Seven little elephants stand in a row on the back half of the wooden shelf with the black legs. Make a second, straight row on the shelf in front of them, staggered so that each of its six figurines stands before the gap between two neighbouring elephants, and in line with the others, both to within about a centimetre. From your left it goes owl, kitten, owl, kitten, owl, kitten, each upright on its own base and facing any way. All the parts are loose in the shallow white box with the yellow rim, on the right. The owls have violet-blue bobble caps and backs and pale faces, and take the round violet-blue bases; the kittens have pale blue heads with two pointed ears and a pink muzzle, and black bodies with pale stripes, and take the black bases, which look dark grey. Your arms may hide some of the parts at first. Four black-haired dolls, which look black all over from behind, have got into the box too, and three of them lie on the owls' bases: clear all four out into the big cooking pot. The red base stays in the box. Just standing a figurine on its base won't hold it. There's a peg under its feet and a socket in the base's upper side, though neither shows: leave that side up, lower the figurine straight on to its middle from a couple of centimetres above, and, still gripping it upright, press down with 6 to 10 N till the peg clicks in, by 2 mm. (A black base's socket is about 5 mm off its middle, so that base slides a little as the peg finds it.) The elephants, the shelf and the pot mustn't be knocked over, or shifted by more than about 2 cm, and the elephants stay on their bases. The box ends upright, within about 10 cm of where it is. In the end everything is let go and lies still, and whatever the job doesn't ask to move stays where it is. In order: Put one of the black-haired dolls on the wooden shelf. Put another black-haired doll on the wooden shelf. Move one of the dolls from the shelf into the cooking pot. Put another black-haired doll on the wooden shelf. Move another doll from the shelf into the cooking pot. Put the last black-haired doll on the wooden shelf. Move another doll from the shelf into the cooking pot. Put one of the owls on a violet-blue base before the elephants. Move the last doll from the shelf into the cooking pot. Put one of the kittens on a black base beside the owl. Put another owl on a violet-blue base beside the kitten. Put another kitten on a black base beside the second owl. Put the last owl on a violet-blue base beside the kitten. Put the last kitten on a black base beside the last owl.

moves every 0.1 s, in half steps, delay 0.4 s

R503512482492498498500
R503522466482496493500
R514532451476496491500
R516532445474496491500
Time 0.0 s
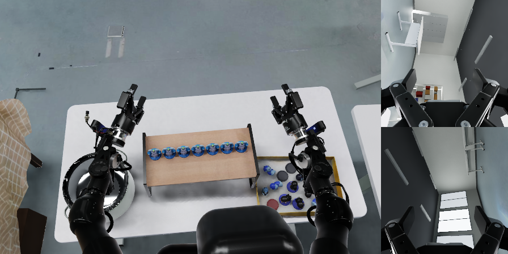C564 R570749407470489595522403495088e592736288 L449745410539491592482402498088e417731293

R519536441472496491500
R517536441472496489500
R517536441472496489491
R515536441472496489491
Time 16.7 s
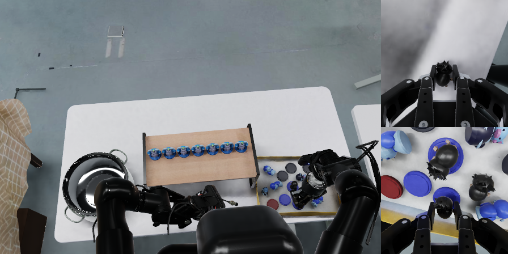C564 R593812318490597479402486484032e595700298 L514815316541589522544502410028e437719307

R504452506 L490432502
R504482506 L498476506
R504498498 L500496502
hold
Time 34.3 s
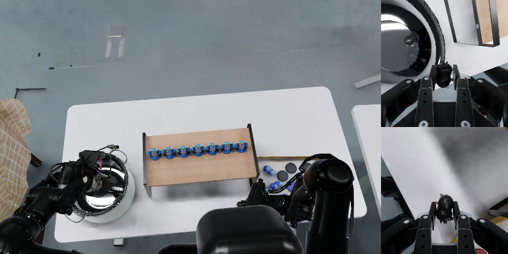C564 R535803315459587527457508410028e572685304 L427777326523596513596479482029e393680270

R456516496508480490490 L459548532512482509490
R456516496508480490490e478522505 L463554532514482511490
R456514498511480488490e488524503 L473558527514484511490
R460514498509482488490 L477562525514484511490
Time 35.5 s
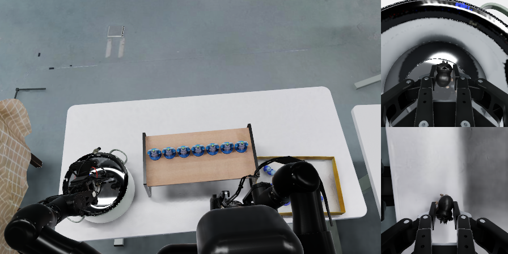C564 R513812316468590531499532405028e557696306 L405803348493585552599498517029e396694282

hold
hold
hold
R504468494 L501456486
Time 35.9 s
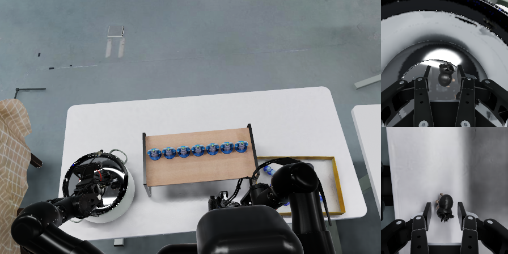C564 R512813316468589531500533405043e558698306 L406806349491584553598498519043e397697284

R510434490 L503410474
R540418502e571434489 L501386474
R568420507e593432482 L501384474
R550452510 L501430488
R516482511 L500472502
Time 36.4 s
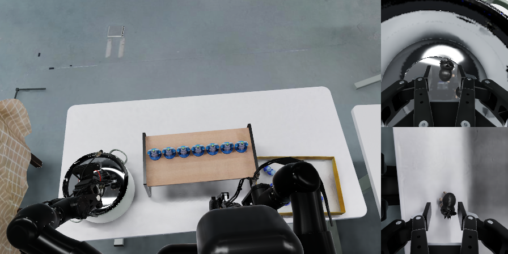C564 R513810313467590529500531405043e560695306 L406801346491585552598499519043e395694281

R500496504 L500496500
hold
hold
hold
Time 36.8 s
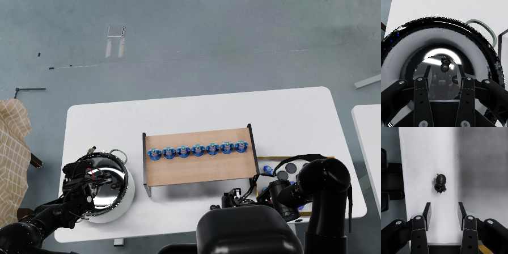C564 R522798314467590530500532405043e571684304 L406784342491585552598499519043e391684268

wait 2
R514500503498508500500 L516496493494508500500
R526502505498516502500 L533492483488516501500
R536504508498522504500 L547488478484524501500
R540506506498524506500 L555486474480528501500
R542504506498526506500 L557484472480530501500
R546506506496526504500 L557484472482530499500
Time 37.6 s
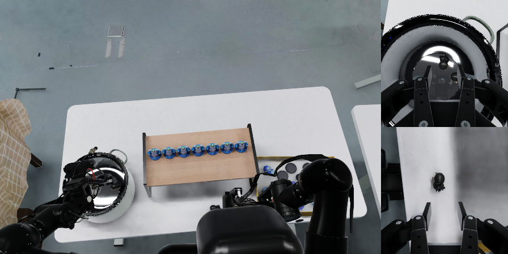C564 R523797314468589531497532405043e572684303 L408783340493586550599499515043e391684268

R546506506498526504500 L557486470482530499500
R548504508498528506500 L557488468482532499500
R548506506496528506500 L559490469484532499500
R548506508498530504500 L557492468486532501500
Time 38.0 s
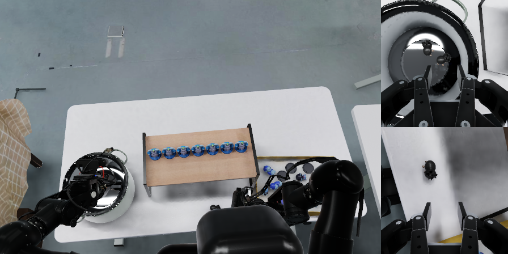C564 R531798316470589535480530407043e579685302 L419781334501593537600501495043e392682269

R548506506498528504500 L557492468486532501505
R548506504496528506500 L557494468488532499505
R548506506496528506500 L559498469490534500500
R548506506498528506500 L560500467490534502500
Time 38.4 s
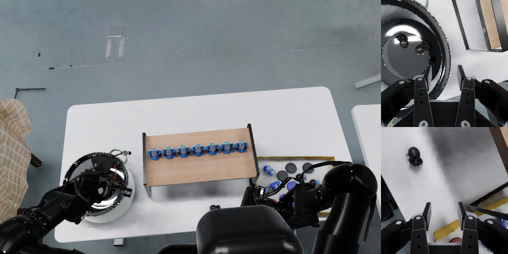C564 R540798318474588539461528412043e587686300 L430779327507597524596499473043e394680272

R548506508498528504500 L559502469492534502500
R550506508498528504500 L561504471492532502500
R550506510498528506500 L561508471494532502500e542486548
R550506506498530506500 L561510473496534502500e546486548
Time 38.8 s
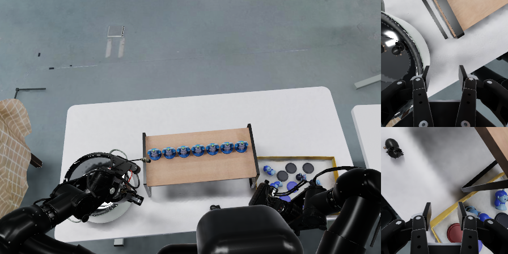C564 R549799319478588542444524421043e593687297 L441778320511599513587497452047e397679277

R550506508498530504500 L559514477498534504500
R550506506496528504500 L561518479500534502500
R548506508498528506500 L563522481502534500505
R550506508498528504500e515498487 L561524483504532500505
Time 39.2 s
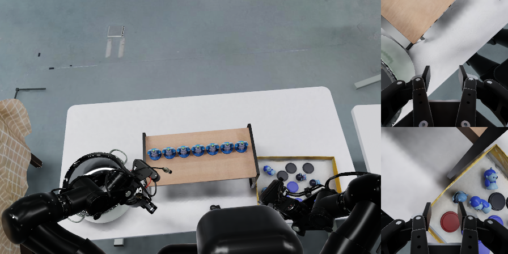C564 R557800321483588545430521431043e599688294 L452779315512599507576495435048e402677285

R550506506498528504500e513496489 L561526485506532498500e556508542
R546502510500526504500 L563526487506534498500e556512540
R548504510498526506500 L556528490506534498500
R550506508498528506500 L560530495508532494500
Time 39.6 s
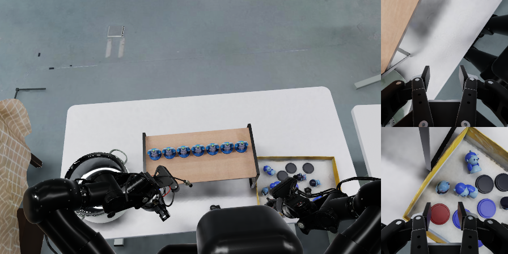C564 R566800322488588546417517447043e604688290 L464782311512599505559497419049e411678294

R550504508498528504500 L560532495508530492500
R546504506498528504500 L560532499510532492500
R548504508498528504500 L558534501512532493500
R550506508498528506500 L558534501512530491500
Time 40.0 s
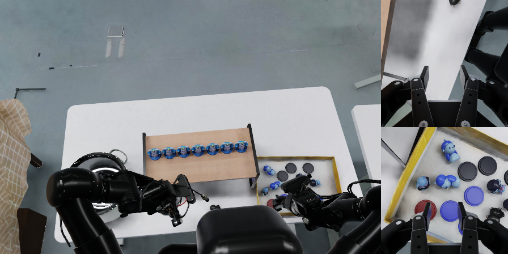C564 R577801324495589546407512466043e608688286 L478788310516598508535502406052e423681302

R552506508498526506500 L554536502512530491500
R550506506498524504500 L548534502510526490500
R534504505498516502500 L532526499506518494500
R530504503498512502500 L524522501504512496500
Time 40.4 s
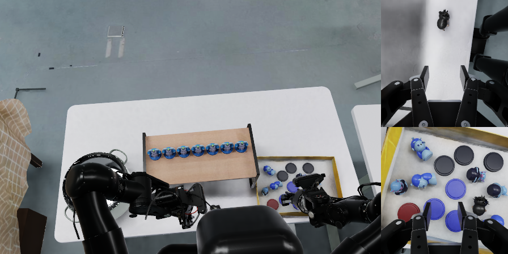C564 R586802326501589545401508485043e611688283 L490794311524596513513510401052e431687307

R530504503500512502500 L524520503504510496500
R530504503500512502500 L522518501504508498500
R522502503498510502500 L518516501504508498500
R518502503498508502500 L516514501502506498500
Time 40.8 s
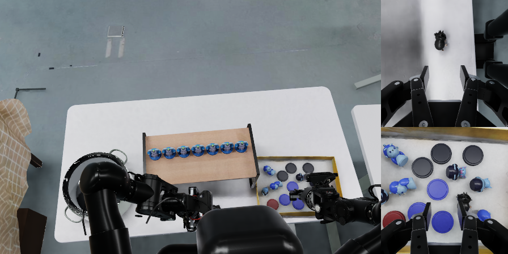C564 R594803327504590544400505499043e613689280 L499800312532593516498517402052e436693310

R516502503500506502500 L512512501502504498500
R516502501500506500500 L512510501502504498500
R516504501500506500500 L510512500502504500500
R516504501498506500500 L512512501502506500500
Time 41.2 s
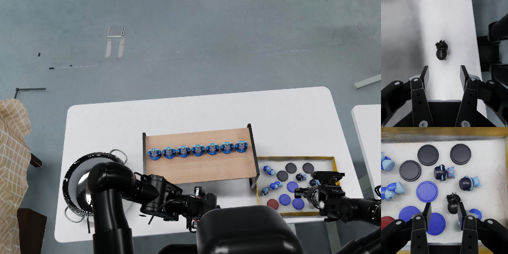C564 R598803328506590543400504506043e614689279 L504802313535592517492521403052e439696310

R512502501 L508508498e494518500
R504500500 L502504498e490514500
hold
hold
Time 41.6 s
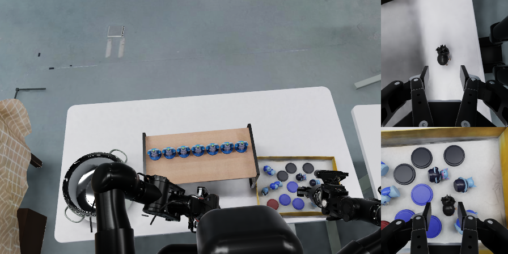C564 R602803328507590542401503510043e614689278 L506804314537591518489523403052e441698311

hold
R500518500 L510518504
R502534500 L522532509
R500544496500502500500 L528540505
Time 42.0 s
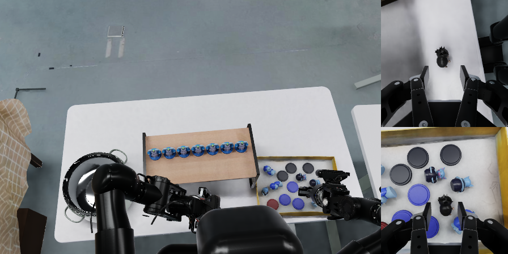C564 R602804328508591542401503511043e614689278 L507805314537591517488523404052e441700311

R498546494 L526542505
R498538494 L520532503e508540496
R498526494 L514522501e498534496
R498512498498498500470 L508510498498498498460
R498506498498498502469 L502504498498500498460
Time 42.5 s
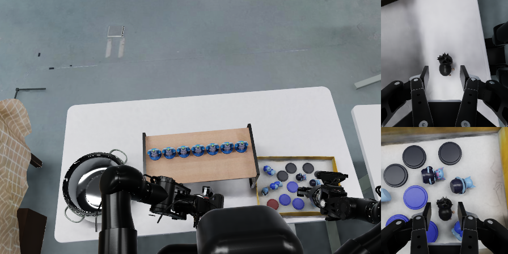C564 R603809329508590543401503512043e613693281 L511811316537591518488523403052e445705311

R500502500500500500481 L502500498500500500473
R500502498500500500483 L500502500500500500483
R500502498500500500483 L500500498500500500483
R500502498500500500483 L500500498500500500483
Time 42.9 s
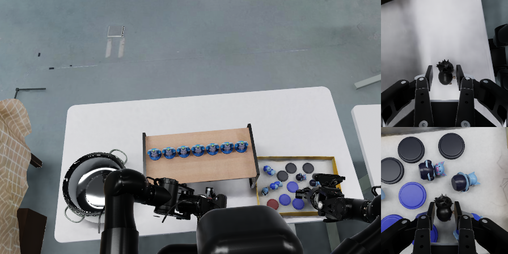C564 R603813329508590542401503512031e613696283 L513814316538591517488523403035e446710310

R500470498 L475464487
R500438498 L447424478
R504450508 L462442492
R504478510 L488480503
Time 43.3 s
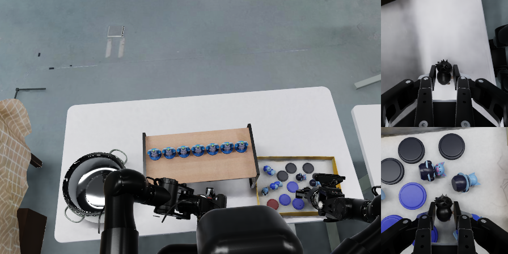C564 R603813329508590542401503512030e613696282 L513814317538591517488523403030e445709310

R502496500
hold
hold
hold
